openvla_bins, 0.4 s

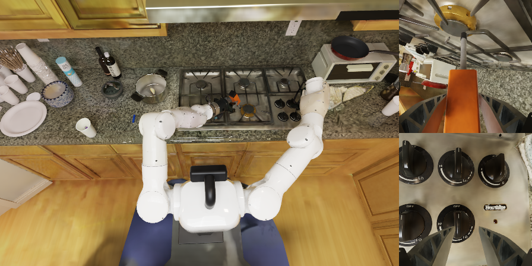R 604 -134 1235, 22 20 96, 97 -13 -19, 31. L 203 -191 1201, 73 -37 57, -67 -50 54, 35. Camera 1092, -2 -49 -87

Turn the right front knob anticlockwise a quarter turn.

128 139 148 128 127 131 94 130 134 144 124 125 131 62
